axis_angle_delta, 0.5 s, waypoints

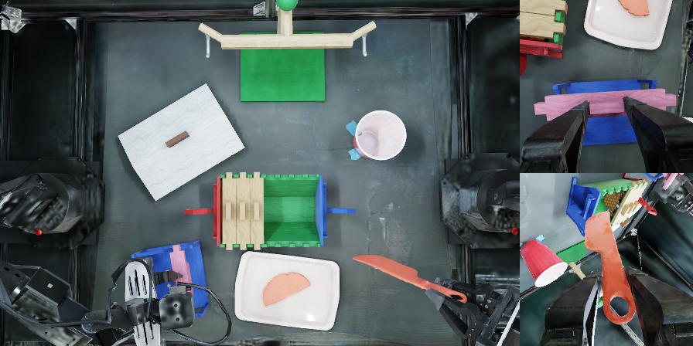R -139 -264 248, 37 73 -57, -36 68 64, 21. L -159 169 144, 7 -44 -89, -99 -16 0, 33. Camera 5 0 900, 7 2 -100, -1 -100 -2

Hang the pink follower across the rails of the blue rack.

right position: 0.0 0.0 0.0; gripper: 0.0
left position: 0.0 0.0 -3.4; rotation: 0.41 -0.66 -0.62 0.6; gripper: 0.0
